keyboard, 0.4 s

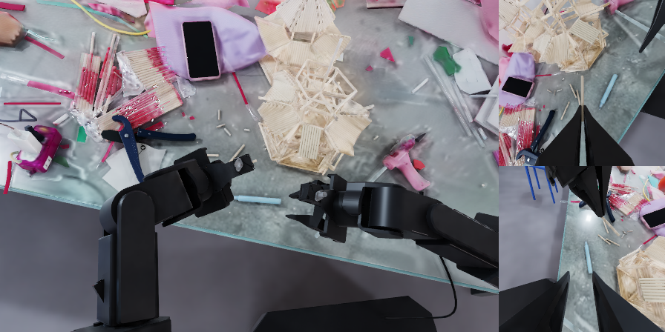R 111 584 199, -71 66 25, 19 -17 97, 34. L -11 576 260, 48 69 54, 41 37 -83, 3. Camera 699, 5 90 43, 100 -5 0

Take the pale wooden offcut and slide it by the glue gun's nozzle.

R> d80 r32 w21 k2 q12 l3 L> d87 r20 s18 i13 e12 j4 x3
